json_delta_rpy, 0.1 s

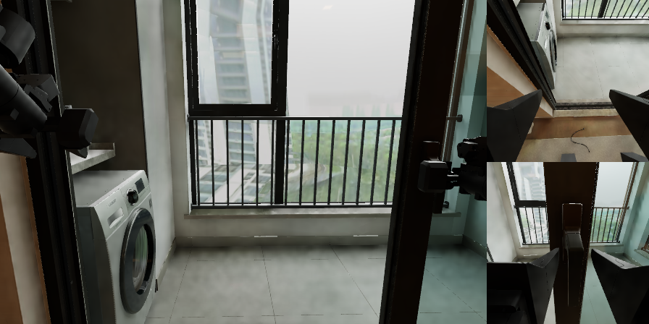R 472 -466 218, 100 -8 -3, -8 -100 -1, 41. L 354 322 282, 74 -1 -67, -1 -100 0, 86. Camera -139 6 365, 98 -2 -20, -2 -100 0

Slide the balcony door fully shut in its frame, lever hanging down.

{"right": {"position": {"x": 1.9, "y": 0.4, "z": -0.4}}}
